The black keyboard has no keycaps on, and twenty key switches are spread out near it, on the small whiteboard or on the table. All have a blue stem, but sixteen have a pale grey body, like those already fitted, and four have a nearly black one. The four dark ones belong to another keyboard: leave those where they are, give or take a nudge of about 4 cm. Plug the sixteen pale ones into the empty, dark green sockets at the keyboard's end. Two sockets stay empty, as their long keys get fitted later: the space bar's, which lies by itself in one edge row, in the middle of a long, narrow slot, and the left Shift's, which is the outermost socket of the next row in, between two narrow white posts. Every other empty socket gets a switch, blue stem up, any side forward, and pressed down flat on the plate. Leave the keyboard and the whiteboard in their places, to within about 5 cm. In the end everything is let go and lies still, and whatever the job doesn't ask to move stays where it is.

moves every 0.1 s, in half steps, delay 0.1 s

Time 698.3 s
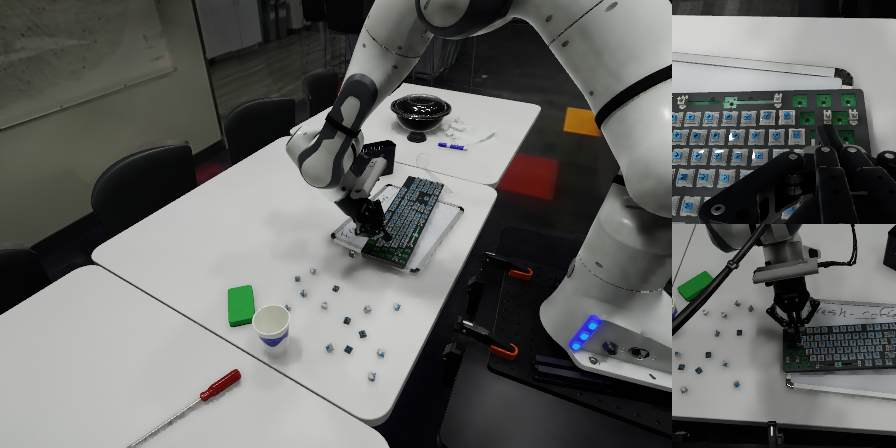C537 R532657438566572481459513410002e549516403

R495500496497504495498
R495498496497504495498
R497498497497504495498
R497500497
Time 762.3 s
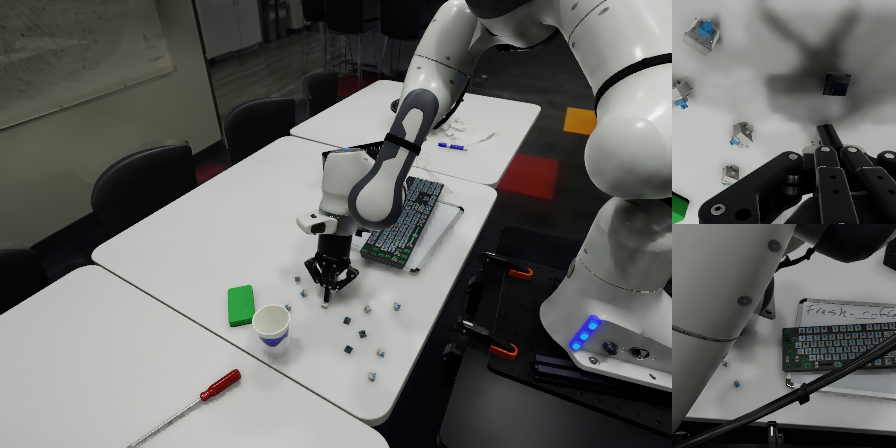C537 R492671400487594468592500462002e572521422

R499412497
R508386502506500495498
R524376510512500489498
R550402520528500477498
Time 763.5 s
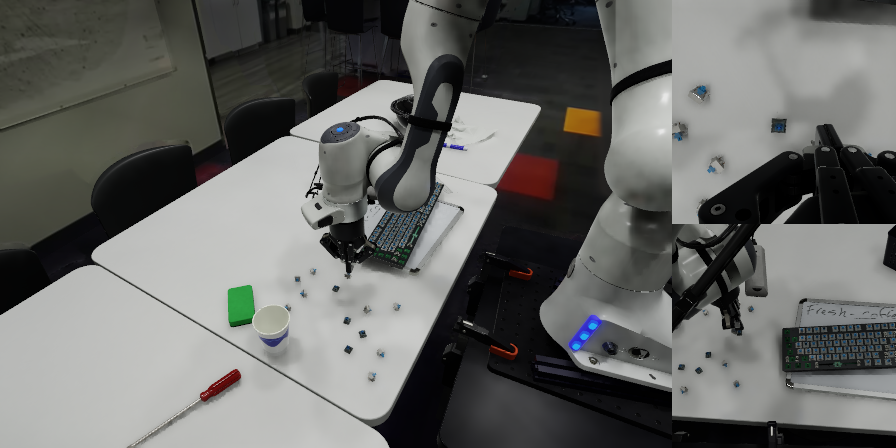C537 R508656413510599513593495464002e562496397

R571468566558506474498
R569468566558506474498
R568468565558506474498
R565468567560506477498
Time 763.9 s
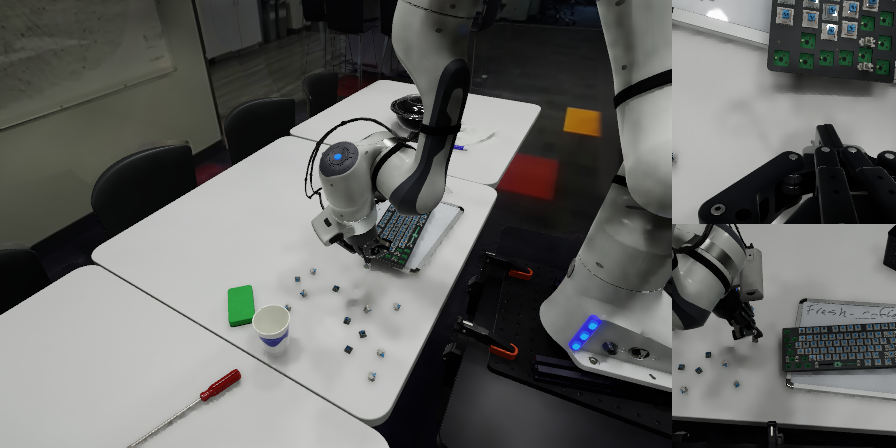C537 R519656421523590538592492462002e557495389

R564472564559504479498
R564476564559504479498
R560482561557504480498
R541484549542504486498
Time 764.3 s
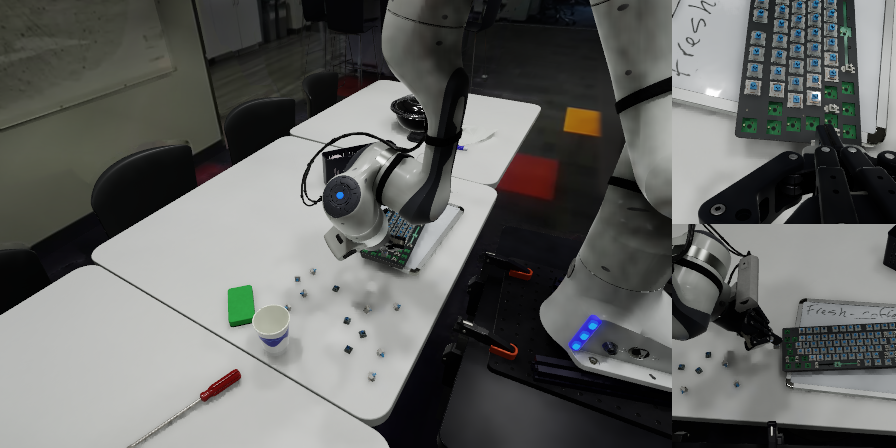C537 R530654429534573559591490460002e552497385

R530488543540502487498
R524488543539502489498
R516488543537502491498
R509496537533502494498
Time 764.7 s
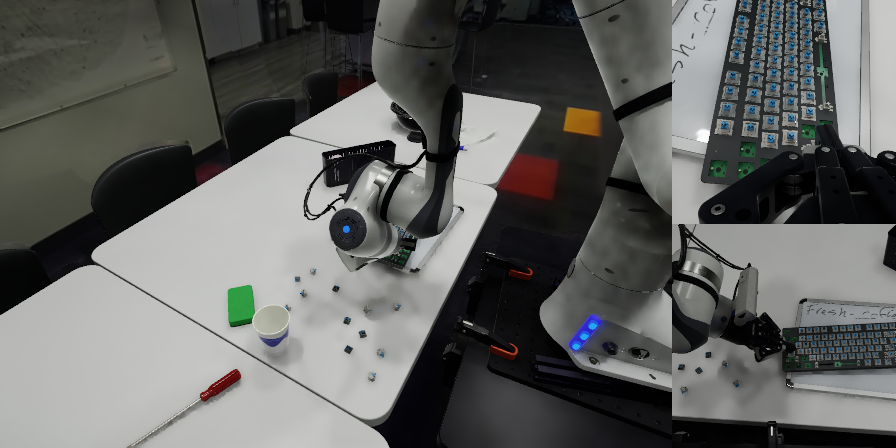C537 R537655434539561569590489459002e547501383

R502498532529502494498
R499498531526502496498
R495494528522502496498
R494496525521502498498
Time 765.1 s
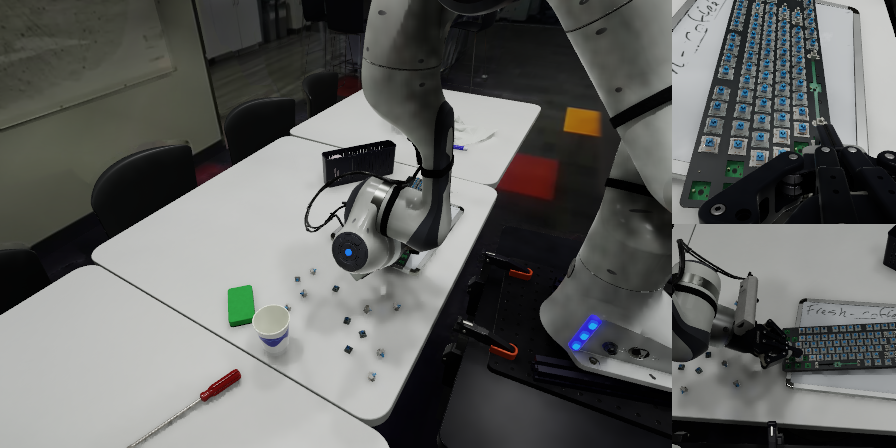C537 R540657436542553574590489458002e542506382

R493496523519502500498
R491496520518500502498
R488494519516500503498
R486492517514500502498
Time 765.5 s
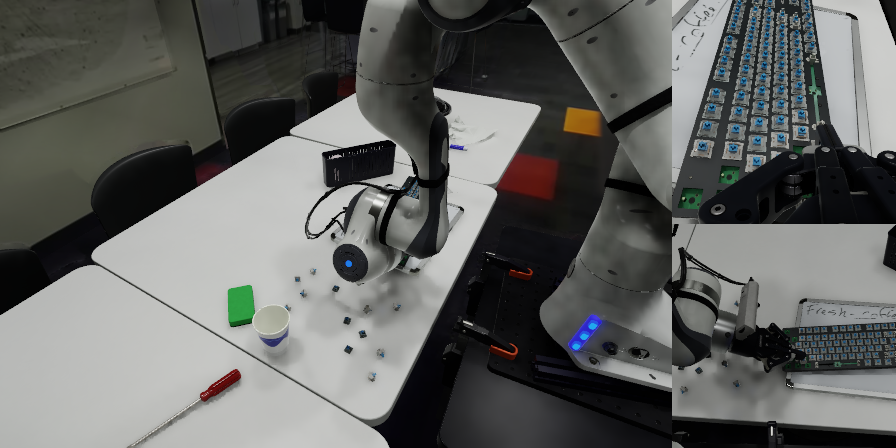C537 R541659437542549576590489457002e540509382

R484486516511502504498
R484482516511502504498
R485480514511502504498
R486480512511502504498
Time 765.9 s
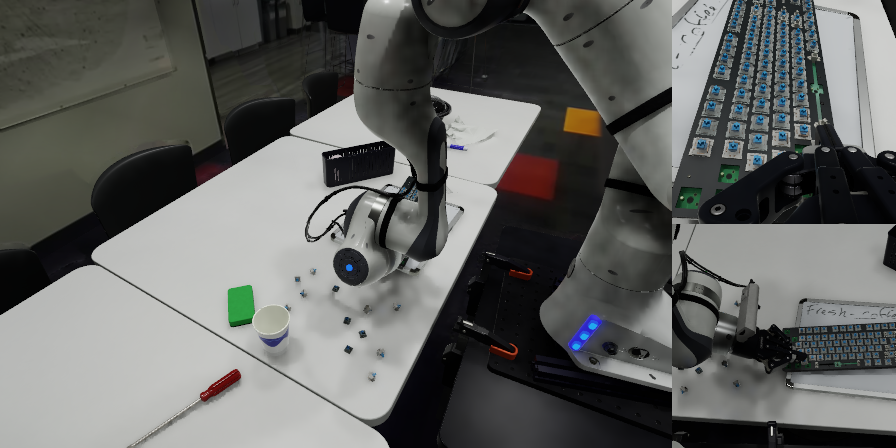C537 R541660437542549576590489457002e539511381

R486480512511502504498
R489484509510502503498
R492488506
R497494501
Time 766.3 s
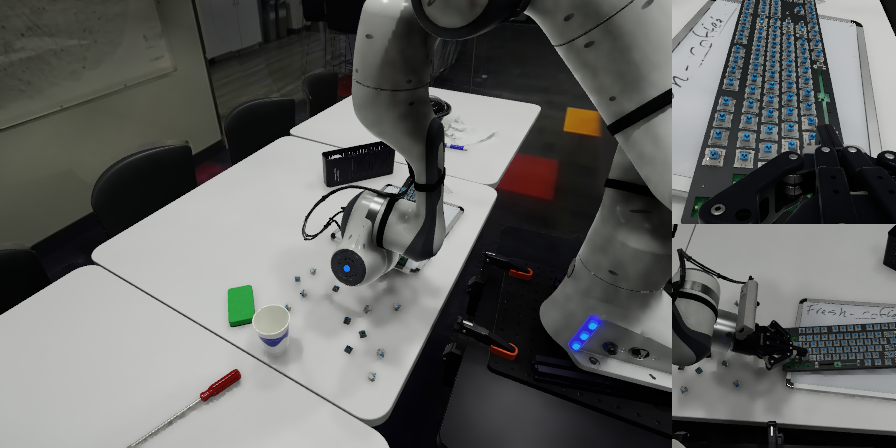C537 R539658439542546578590492457002e539511381

hold
R505500497
R505500497
R505500497
R503500497
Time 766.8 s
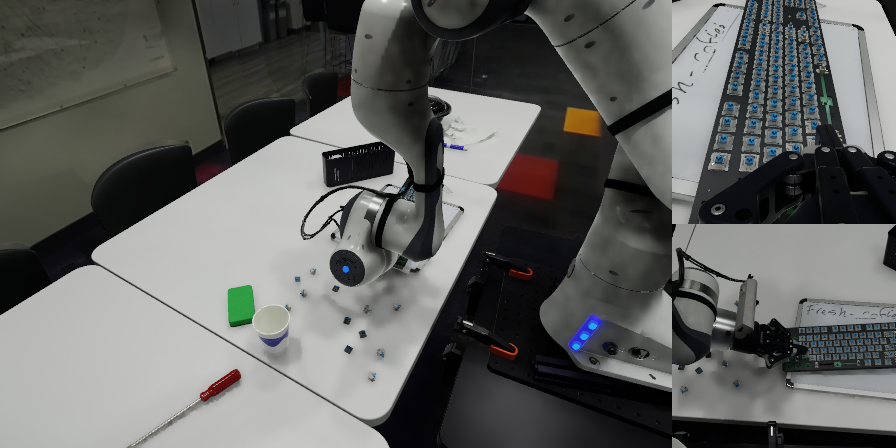C537 R539657439542545579590493456002e538511380

hold
hold
hold
hold
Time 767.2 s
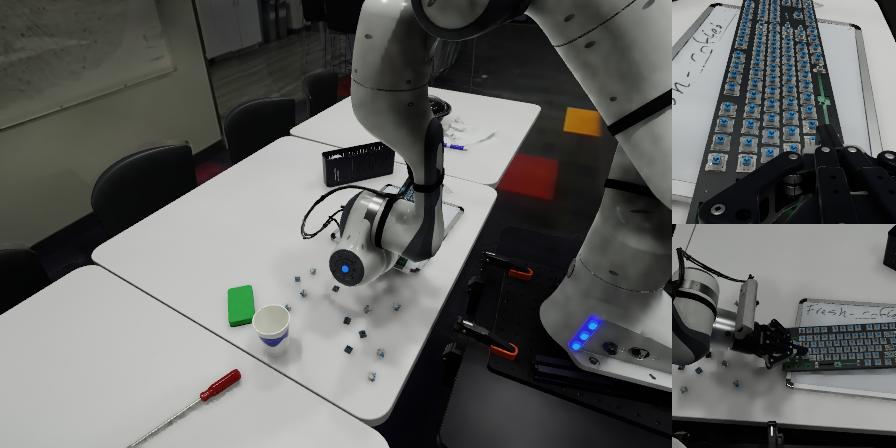C537 R539657439542545578589493456002e538511380

R500504500
R499506502
R497508501
R497510501
R497512501
R497514501
R497514501
R497514501
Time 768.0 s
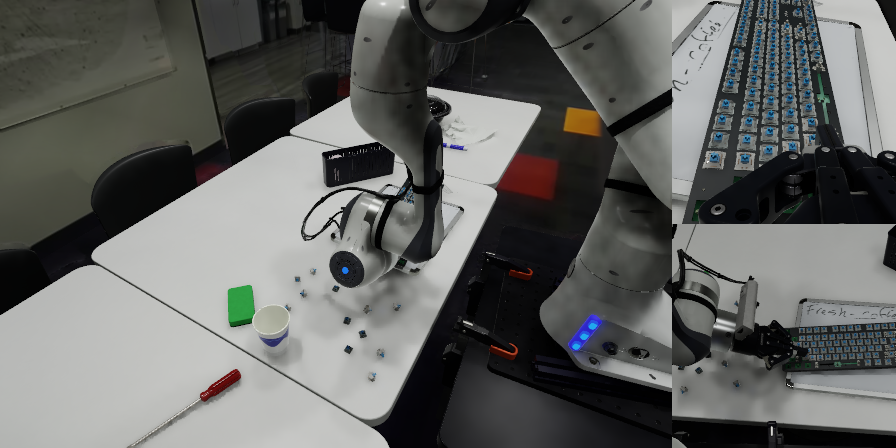C537 R539658439543545578589492456002e538512380

R497514501
R496512501
R495512503
R495510503
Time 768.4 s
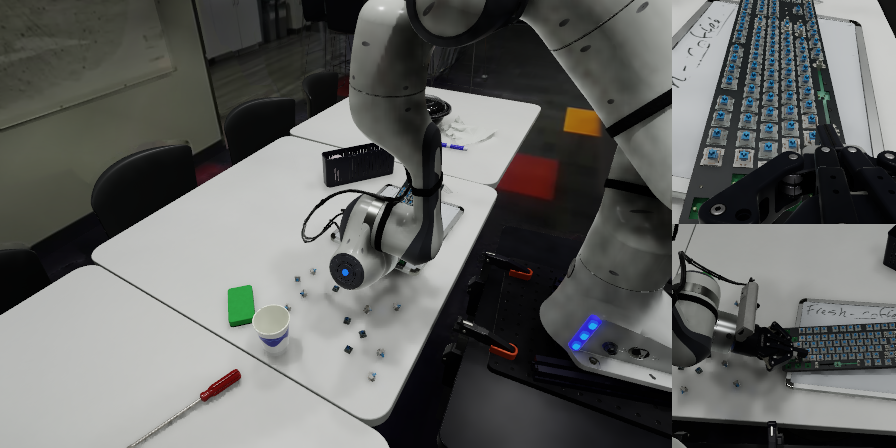C537 R540660439543545578589492456002e537513381

R496510501
R497508501
R497506501
R497506501
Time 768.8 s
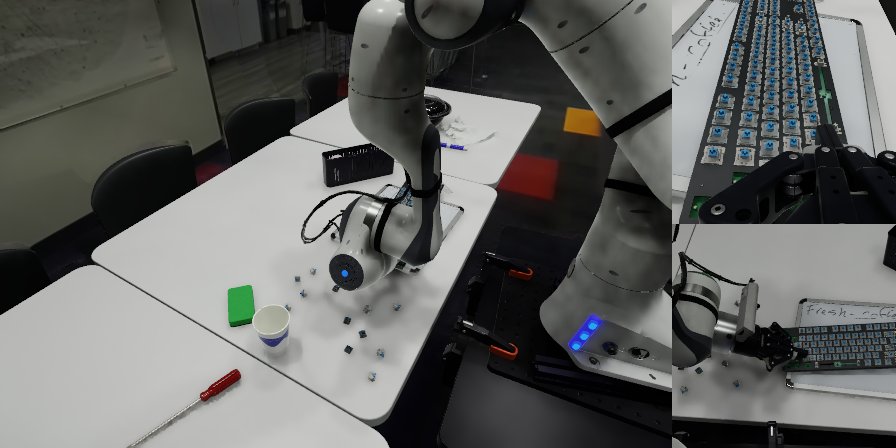C537 R539660439543545578589492456002e537513381

R497506501
R497506501
R497504501
R498504499
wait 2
R495502496
R489502494
R487502494
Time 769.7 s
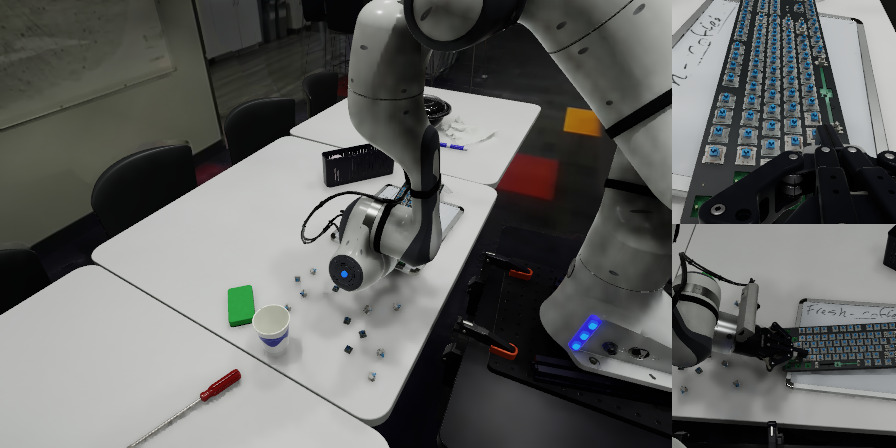C537 R539660439543545578589492456002e537514381

R488502492
R492502493
R494502494
R495502494
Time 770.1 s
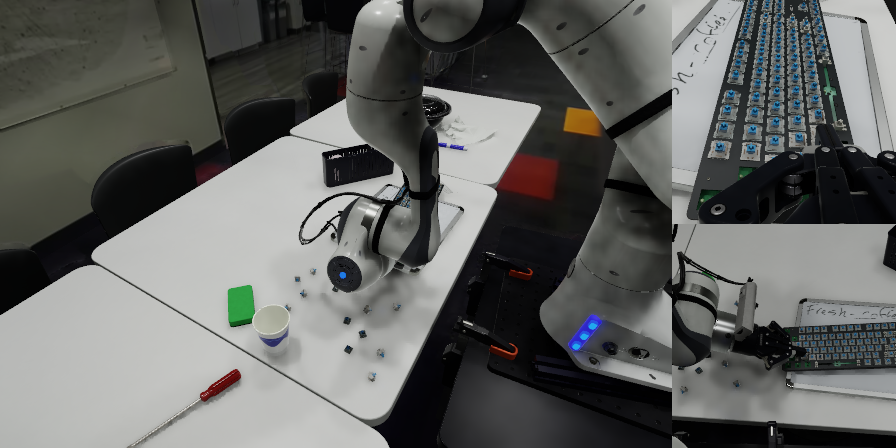C537 R538660439542545579590493456002e537514380

R495502494
R499502496
R501502498
R503504499
R504506499
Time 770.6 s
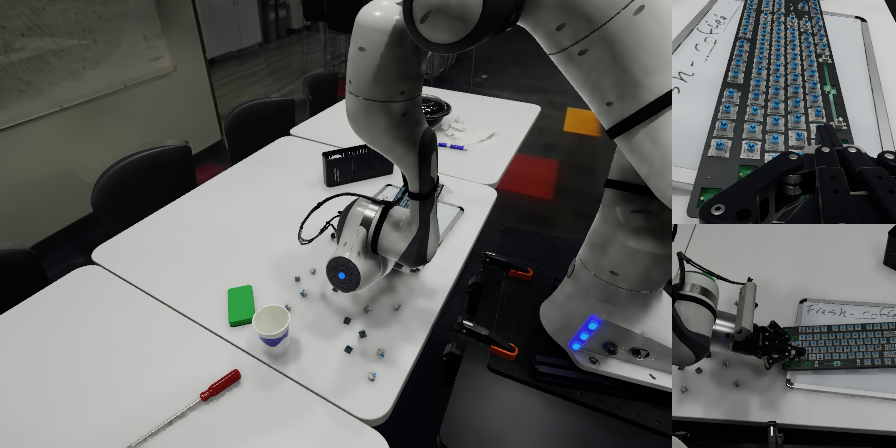C537 R537661439542545579590493456002e536514380

R504506499
R504504499
R503504499
R502502501
hold
R507502498497500501498
R512502495497500503498
R517502493495500509498
R522502490494500513498
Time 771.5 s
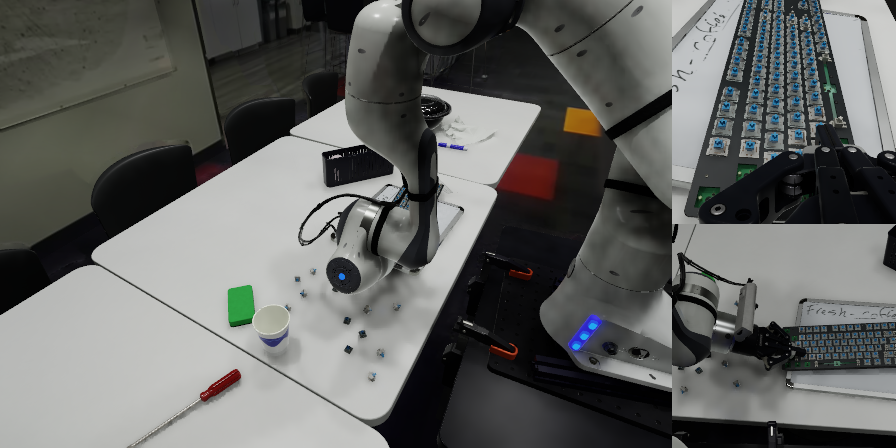C537 R538661439542545578589493456002e536514380

R522502490493500510498
R524502489492498512498
R524502489491498514498
R522502490491496516498
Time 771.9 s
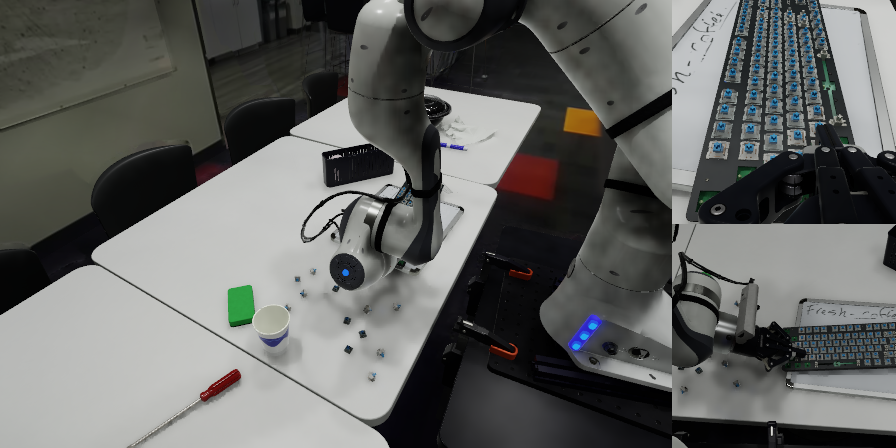C537 R538661438540548578589498455002e537513380

R522504490488496517498
R519504491489498515498
R517504493489498513498
R517502493491498508498
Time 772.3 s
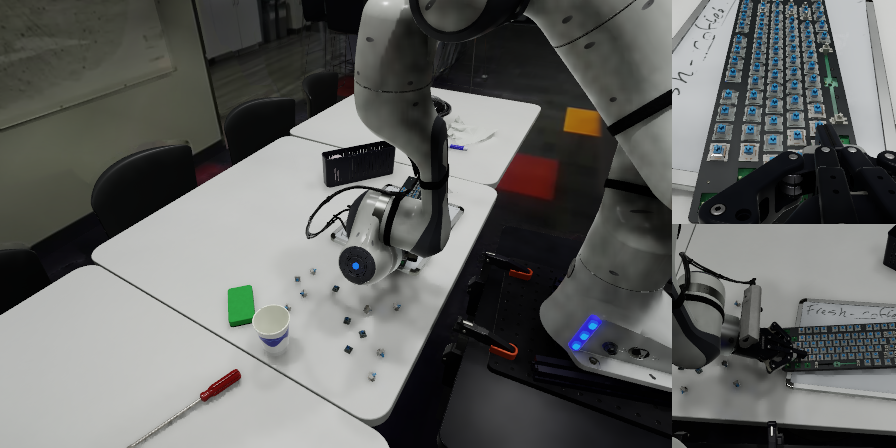C537 R539662439536553577590503456002e539511381

R517502493492498506498
R515502492494498505498
R515502492495498503498
R515502492495498503498
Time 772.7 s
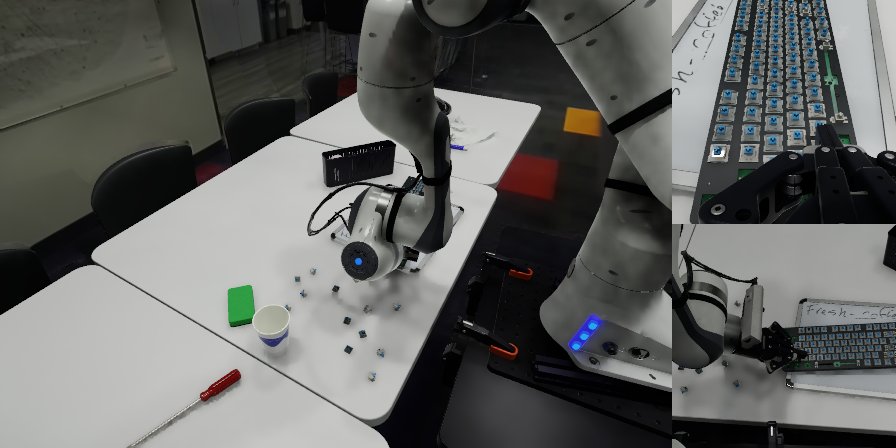C537 R539662439535554576590504456002e540510381

R514502494
R513502493
R510502495
R508502496
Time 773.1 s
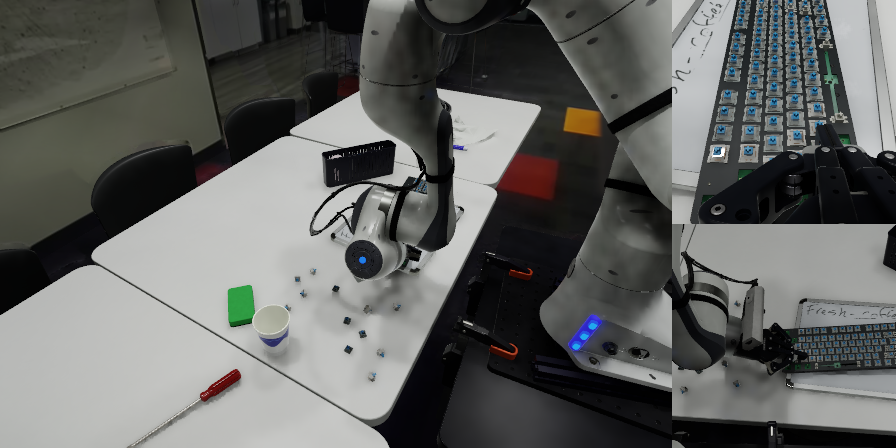C537 R540662438534555576590504456002e540509382

R508502496
R508502496
R505498497497500501514
R503494497497500501509
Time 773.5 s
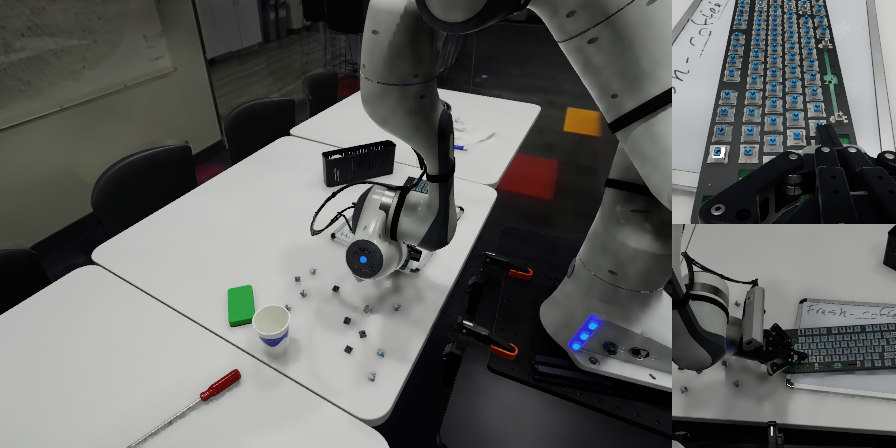C537 R540662438534555576590504456004e540509382

R503476497498500499508
R501456498
R492442498496500505500
R488430498493500510500
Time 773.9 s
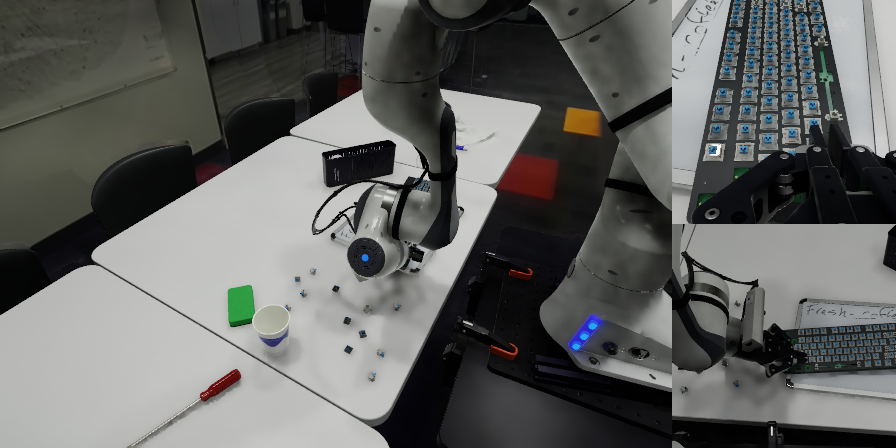C537 R541661437534557575590504456012e542506382

R469434499483504520522
R458442499476506528522
R444454499470508535520
R435464499468508536511
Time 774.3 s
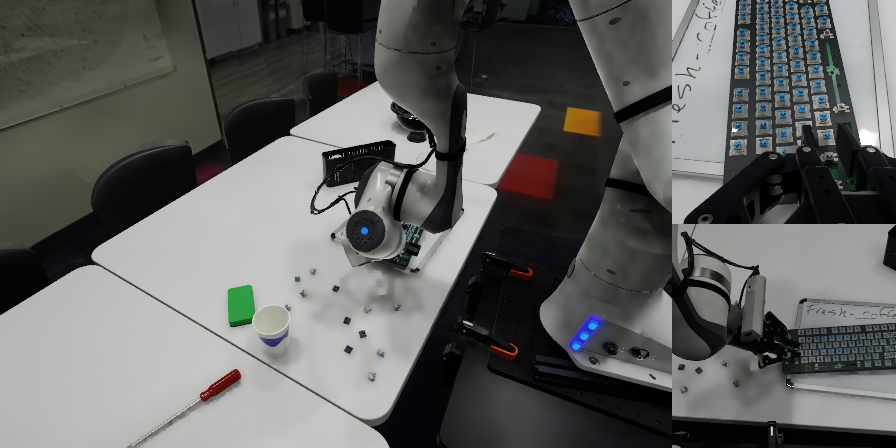C537 R534656435528569566586511451032e549499383

R430470497468508536500
R426476496466510535500
R422480496466510535500
R417484497466512533500
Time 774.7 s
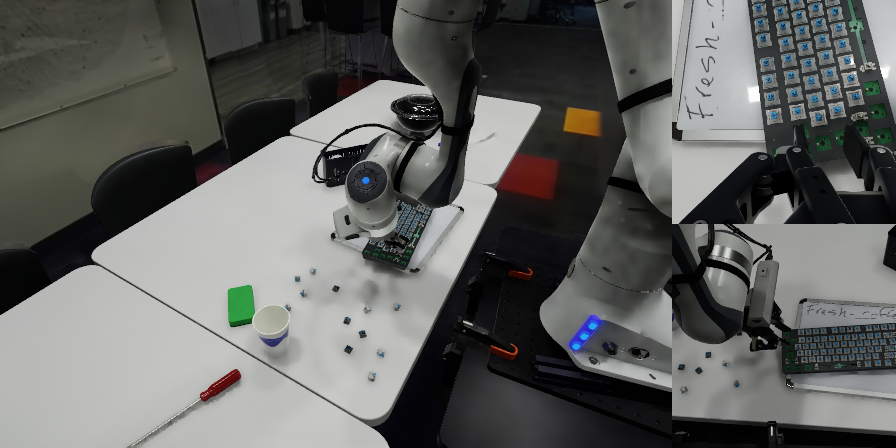C537 R524654432516585550580518443034e556494387

R415486498464514533500
R413490498464514533500
R411492497463514530500
R413496498463514530500
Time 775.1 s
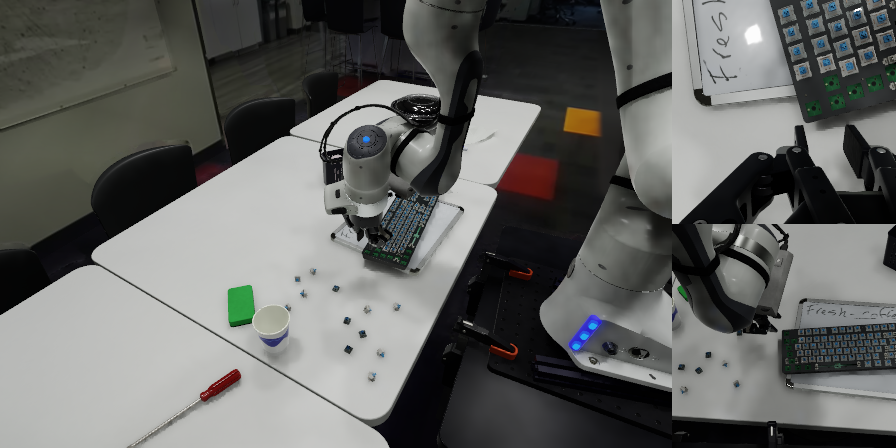C537 R513652431502595531570520432034e561494392

R413500496462514528500
R414506492460514527500
R413522491458514527500
R411536489456514528500
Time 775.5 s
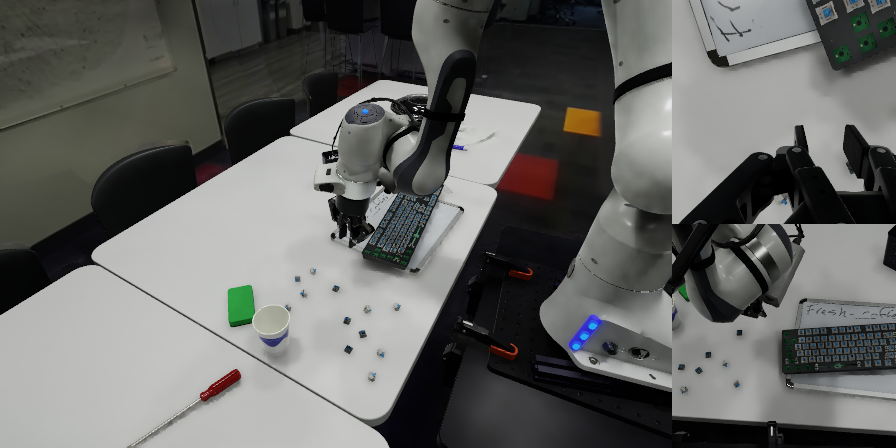C537 R501651429489599512560516422034e567497402

R418554489456512526500
R420566487456512526500
R428574488462508522500
R435572488467506517500
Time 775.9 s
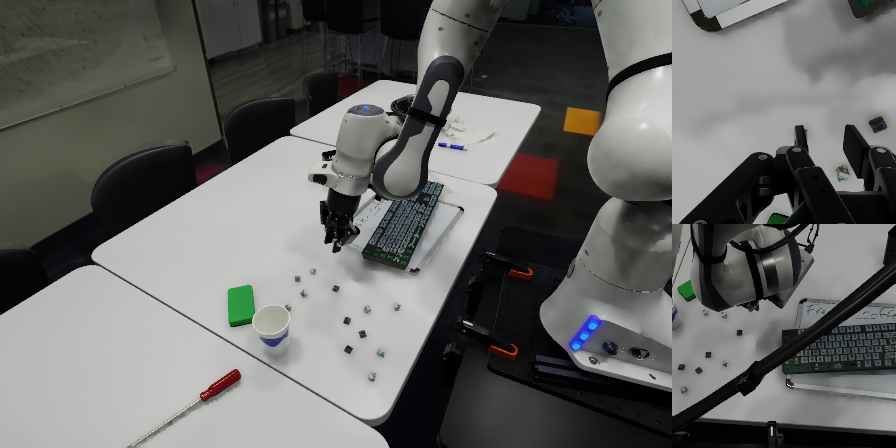C537 R493656428477597494552507415034e574507415

R449558488477504512500
R457552489483500507500
R466544487488498505500
R472536489491498503500
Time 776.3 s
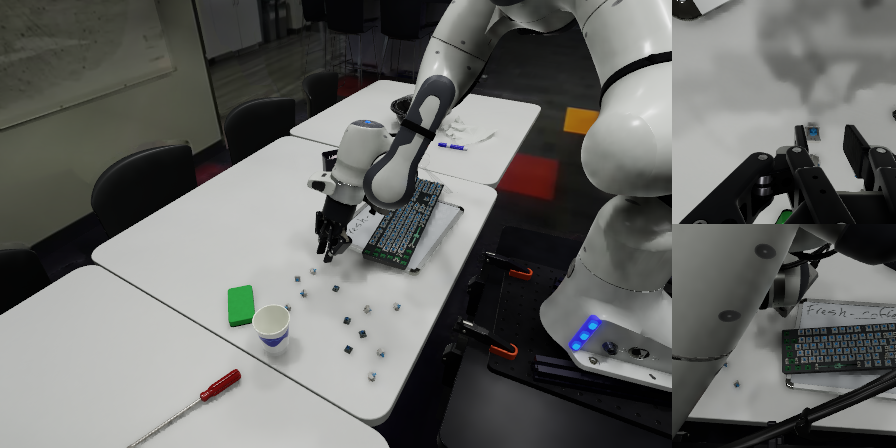C537 R488664428471595486549502413034e578518423

R478532489493496502500
R482530490496496501500
R486528491
R488528492
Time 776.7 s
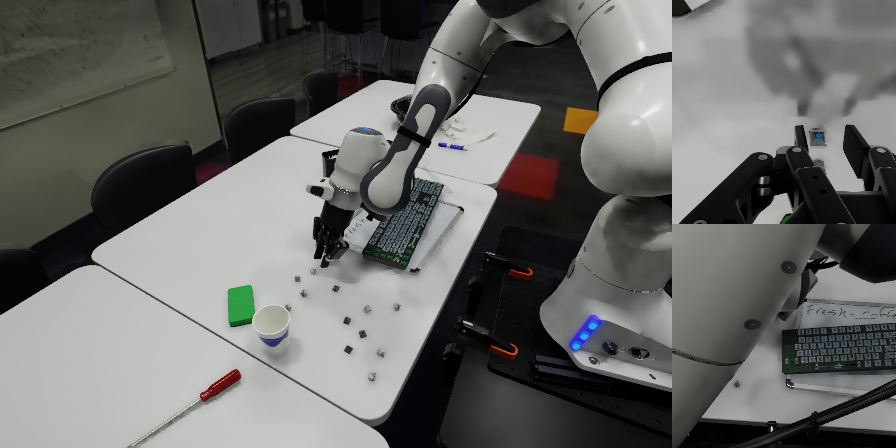C537 R487667428469594484548501412034e578522425

R490530493499494497500
R492528493499494497500
R493526496499494497500
R493522496501494498500
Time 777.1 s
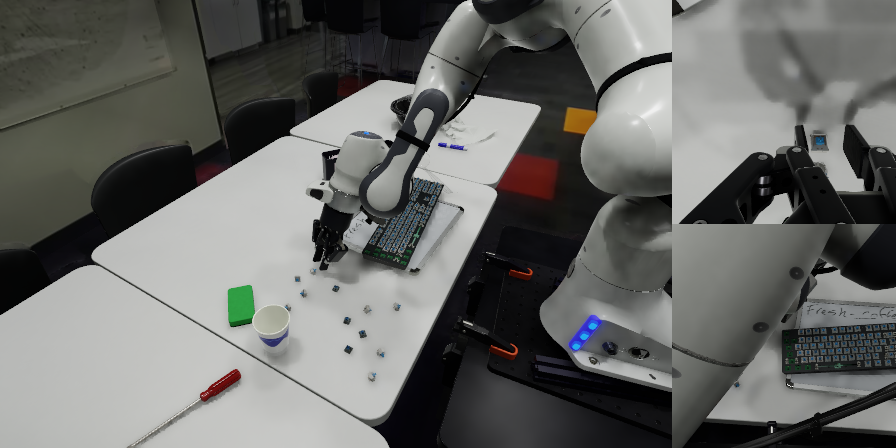C537 R486669427469594483548500412034e578524426

R495520496501494496500
R495518494501494496500
R495516494501494496500
R494514494501494496500
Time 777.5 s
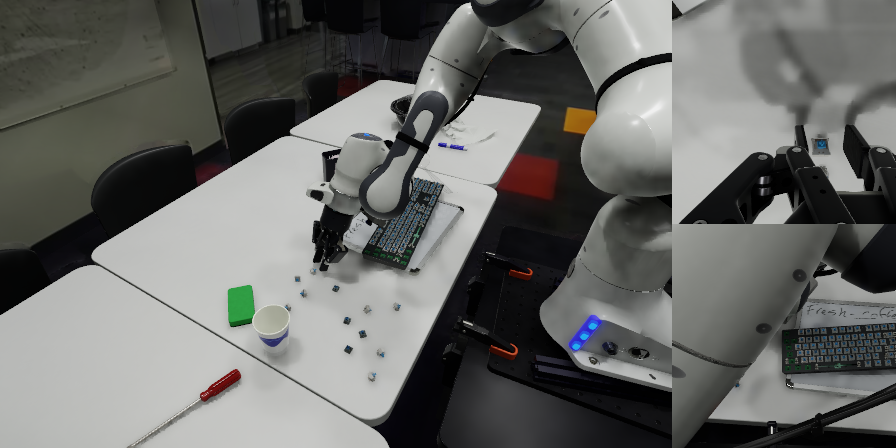C537 R486669428469594483547500412034e577525426

R494514494501494496500
R494514494501494496500
R497510495
R499506497
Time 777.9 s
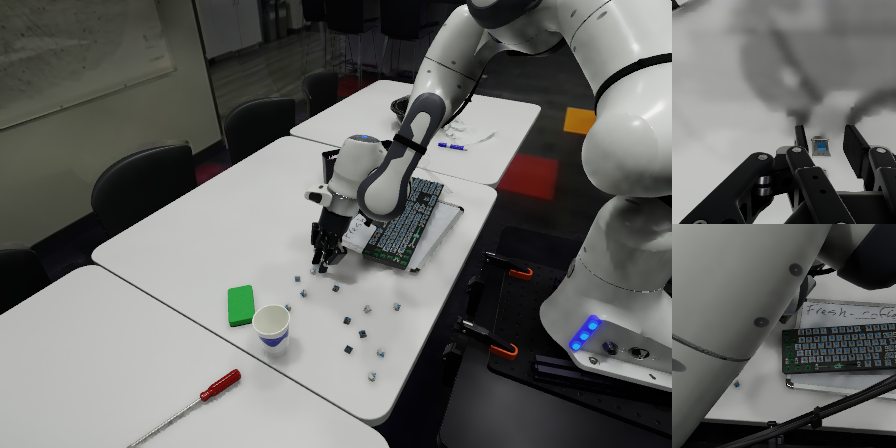C537 R485671427470594483550501413034e576526426

R504502501
R506500502
R506500502
R504500499
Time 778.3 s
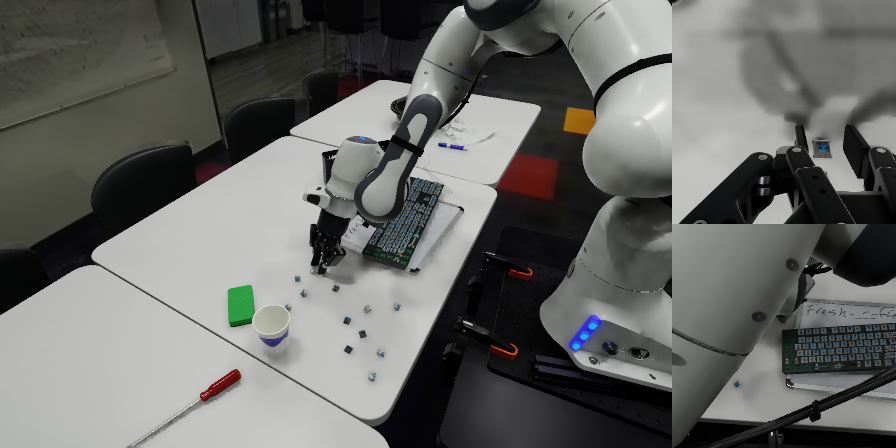C537 R485671427470594483550500413034e575526426

hold
hold
hold
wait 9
R499498497498500499472
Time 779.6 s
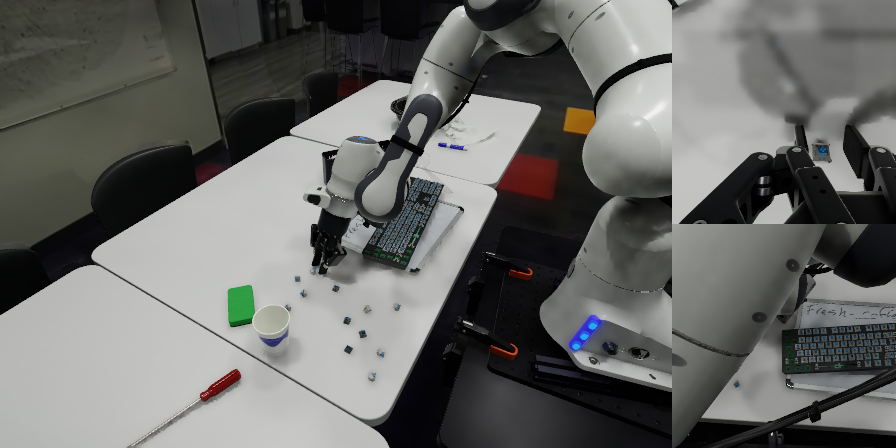C537 R485672427471594483550500413034e575526426

R497498497498500499472
R497498497497500501475
R498500499499500502485
R500502500500500500494
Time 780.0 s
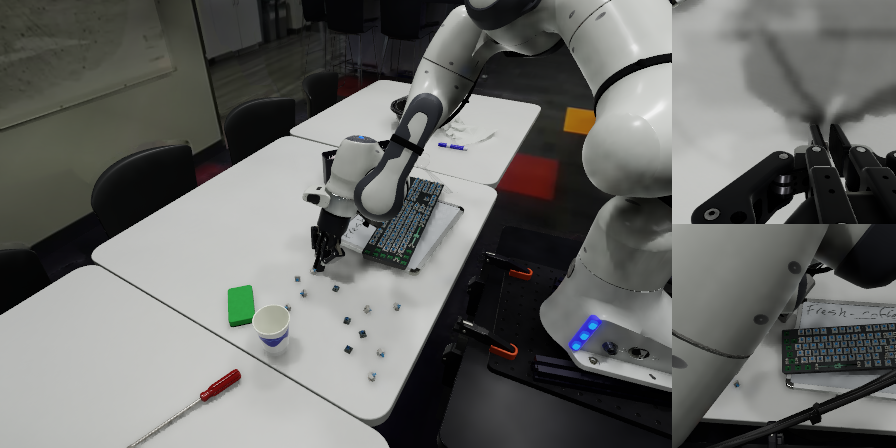C537 R485671427471594483550500413006e575526426

hold
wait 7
R499500502500500500494
R499500502500500500494
R499500502500500500495
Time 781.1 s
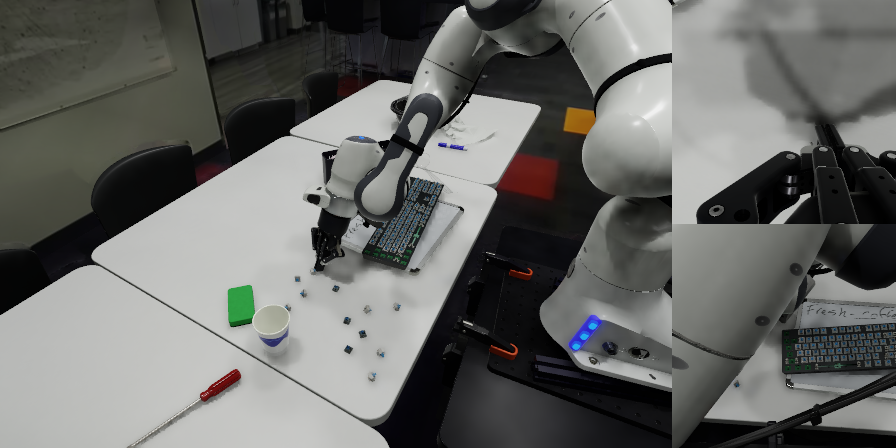C537 R485671427471594483550499413003e575526426

hold
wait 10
R498456499
R499410497
R508386500505498497498
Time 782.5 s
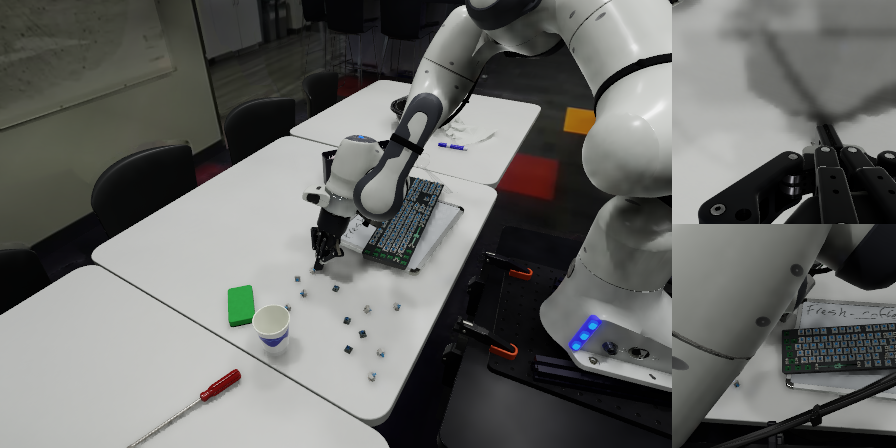C537 R484669427470594482550499413003e576524425

R525376500513496493498
R552404500526490483498
R571434495535488475498
R587460498543486470498
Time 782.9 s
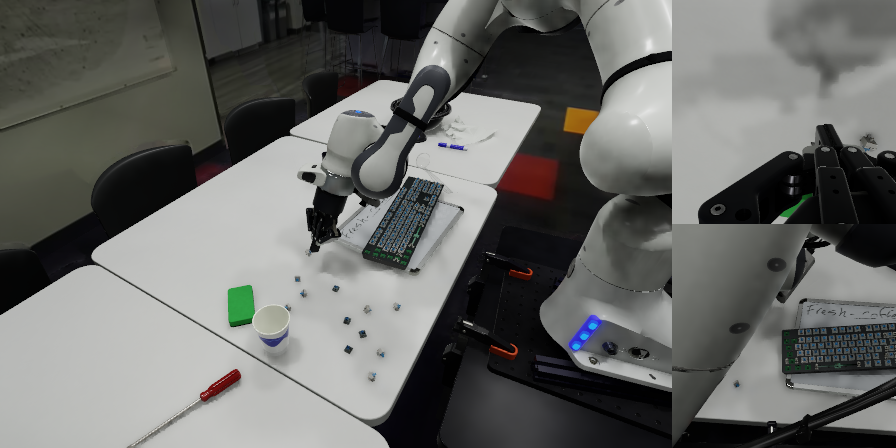C537 R485656428474596488554504416003e576513420

R591472504548484467498
R591472510550484468498
R589470511549484469498
R589470511547486471498
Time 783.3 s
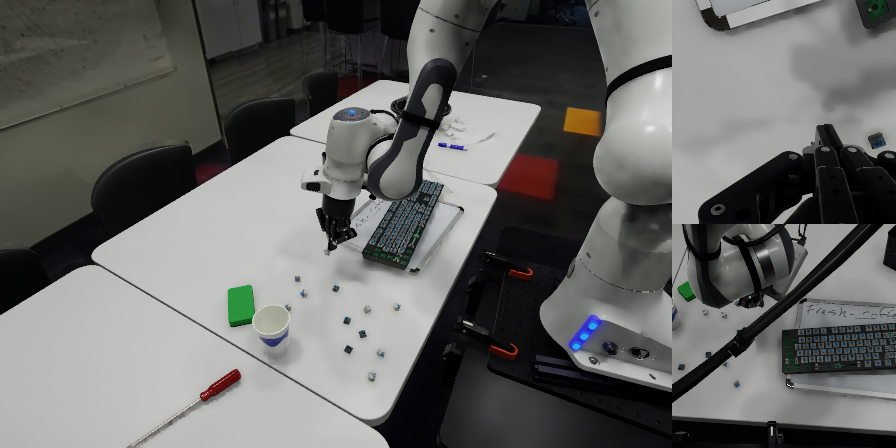C537 R497656430492599509564512424003e566502406

R589474511545486470498
R589476511543486470498
R589478511544484468498
R589480511542484467498
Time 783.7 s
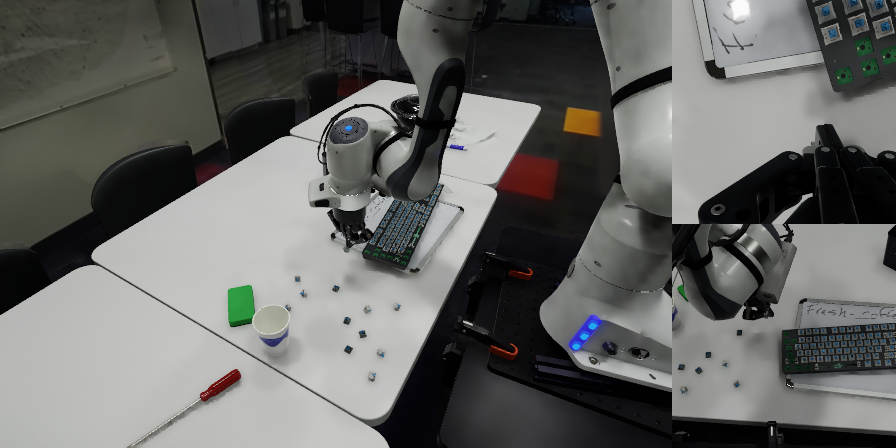C537 R509655432507595530573515434002e559496394

R587480511540484466498
R587482511540486466498
R584482512538486466498
R584482512538486466498
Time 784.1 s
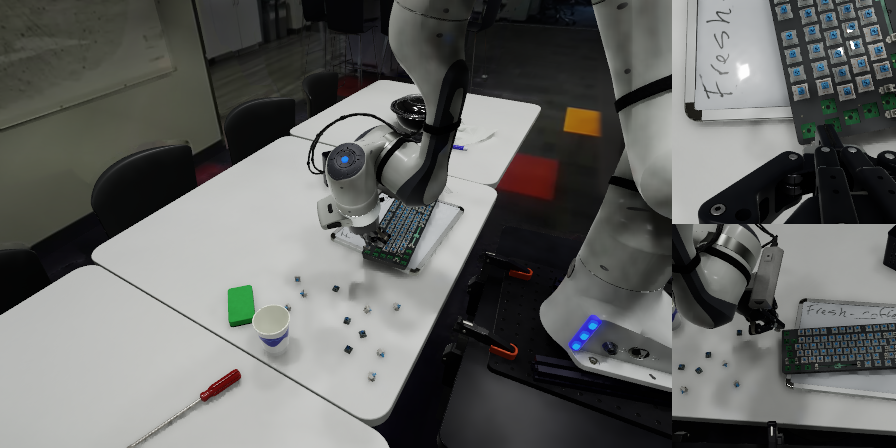C537 R521654434523584549581511443002e555495387

R582486511536484465498
R582490513536484465498
R578496512534486467498
R556500509526490477498
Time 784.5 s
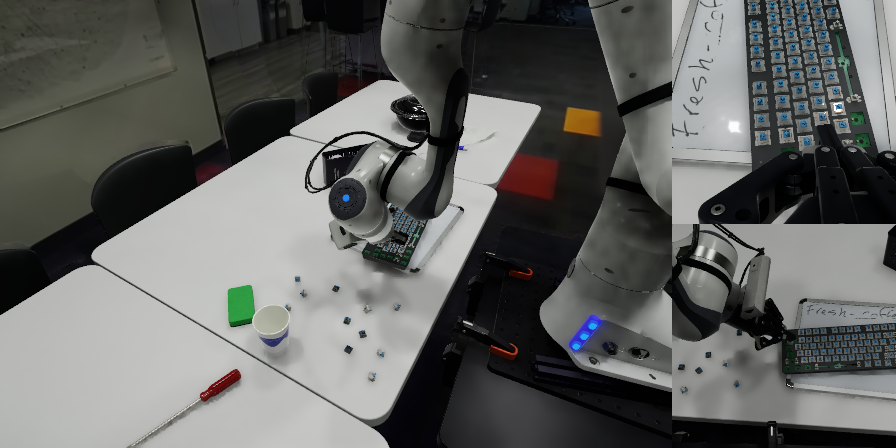C537 R534652436535568564586503450002e550497382

R547506511524490478498
R542508513521490479498
R534510513518492483498
R527514513517492486498
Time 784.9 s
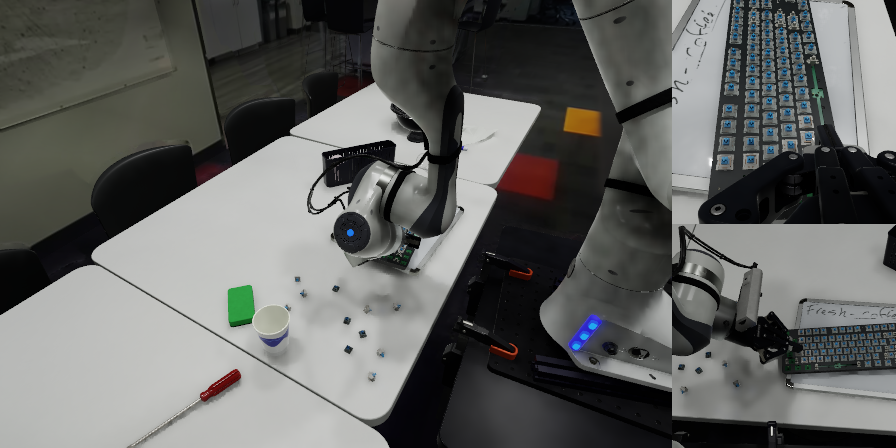C537 R541652436541556572588495453002e545501379

R519518514516494490498
R514518515513494493498
R508518513509496497498
R505518512509496499498
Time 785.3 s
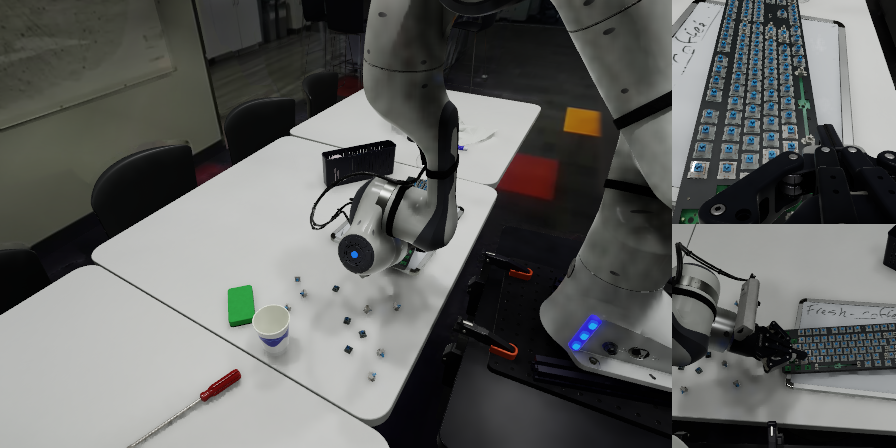C537 R544654436544549575589491455002e542505378

R503518511508496500498
R501518511508496500498
R499516510506498502498
R497516510505498504498
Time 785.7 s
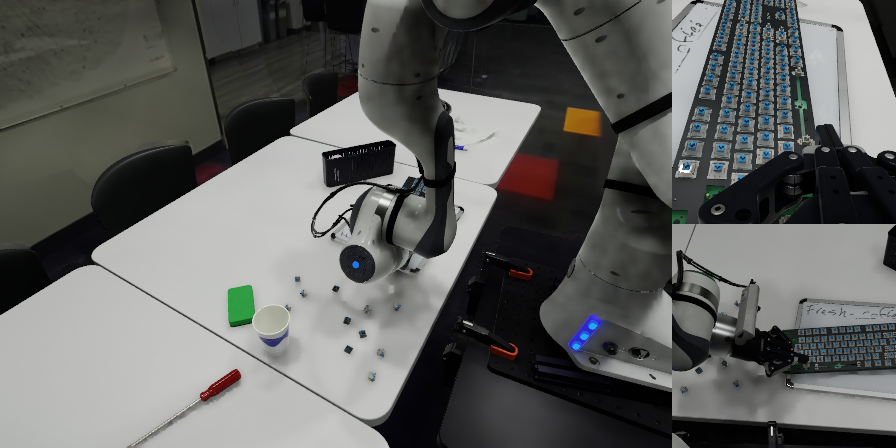C537 R545656437544546577589489455002e539508378

R495512509505498506498
R497508510505498506498
R496504507505498506498
R496502507505498506498
